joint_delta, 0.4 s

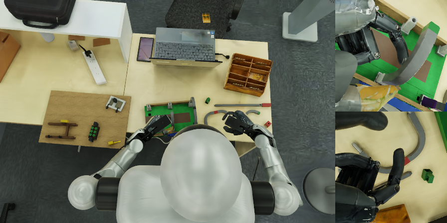R joints -10 -27 12 -95 18 26 3, 344 -214 120, -4 73 -68, 100 9 4, 28, tips 27 109 126, 18 143 135, 2 107 74, -19 110 78, -39 109 74. L joints -13 10 -38 -89 -9 0 14, 329 37 123, -7 -88 -47, -94 -11 34, 31, tips 55 -111 115, 59 -148 129, 28 -105 67, 7 -114 72, -12 -119 68. Camera -21 46 1323, 33 1 -94, 3 -100 0

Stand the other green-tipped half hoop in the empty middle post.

R491467457561557461583499 L504514507482509492509506t500500500i500501500
